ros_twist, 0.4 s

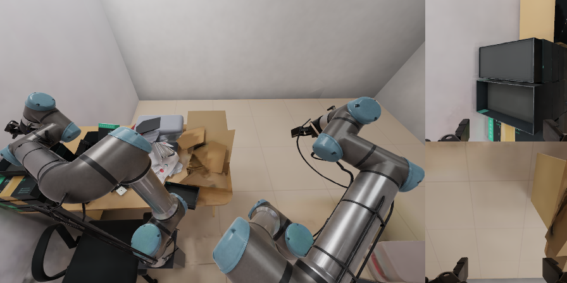R 380 -362 429, 48 2 -88, -2 100 1, 87. L 379 894 381, -5 70 -71, 5 -71 -70, 88. Camera -120 53 987, 64 -1 -77, -1 -100 1

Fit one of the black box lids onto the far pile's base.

right_twist: {linear: {x: 0.000, y: 0.000, z: 0.000}, angular: {x: 0.00, y: 0.00, z: 0.00}}
right_gripper: {position: 0.087}
left_twist: {linear: {x: -0.007, y: 0.011, z: -0.060}, angular: {x: 0.02, y: 0.00, z: 0.00}}
left_gripper: {position: 0.066}
